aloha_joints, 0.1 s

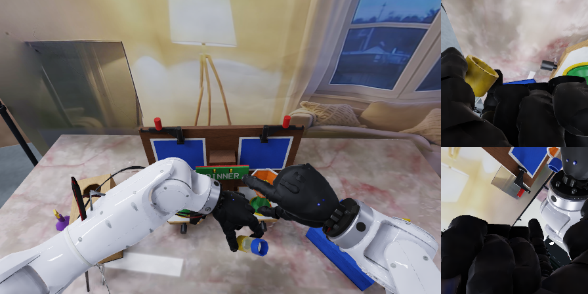R joints -106 -62 92 -127 -88 -38 -22, 364 -77 329, 26 70 -66, -56 -45 -69, 49, tips -26 -121 183, -22 -182 187, -18 -134 104, -4 -136 98, 14 -135 95. L joints 53 -64 -36 -92 32 -31 -46, 339 -57 145, -74 -25 -63, 55 -77 -33, 30, tips 9 130 196, 9 175 184, 1 131 108, 14 131 99, 30 132 94. Camera 84 -9 723, 71 2 -70, 3 -100 0
[0.927, -1.124, -0.635, -1.606, 0.555, -0.543, -0.804, 0.32, 0.009, 0.130, 0.196, 0.009, 0.175, 0.184, 0.001, 0.131, 0.108, 0.014, 0.131, 0.099, 0.030, 0.132, 0.094, -1.847, -1.080, 1.608, -2.219, -1.535, -0.661, -0.376, 0.51, -0.026, -0.121, 0.183, -0.022, -0.182, 0.187, -0.018, -0.134, 0.104, -0.004, -0.136, 0.098, 0.014, -0.135, 0.095]

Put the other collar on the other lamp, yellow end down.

[0.912, -1.081, -0.678, -1.591, 0.352, -0.510, -0.904, 0.00, 0.009, 0.130, 0.196, 0.008, 0.176, 0.184, 0.001, 0.131, 0.108, 0.014, 0.131, 0.099, 0.030, 0.132, 0.094, -1.809, -1.033, 1.552, -2.249, -1.661, -0.661, -0.437, 0.54, -0.027, -0.120, 0.183, -0.022, -0.183, 0.187, -0.018, -0.134, 0.104, -0.004, -0.136, 0.098, 0.014, -0.135, 0.095]
